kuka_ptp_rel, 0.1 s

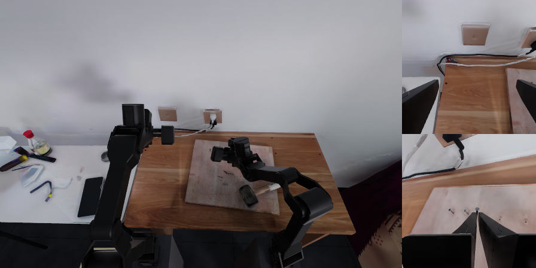R joints 23 100 44 21 -2 24, 414 -54 67, 75 34 -56, 16 -92 -35, 1. L joints 1 69 73 -45 1 0, 348 235 276, 75 0 -66, 0 -100 0, 86. Camera -118 47 838, 63 1 -77, 2 -100 0

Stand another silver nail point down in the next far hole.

R: PTP_REL {A1 0.13, A2 2.94, A3 -1.04, A4 6.19, A5 0.27, A6 -6.45}
R: GRIP(0.0)
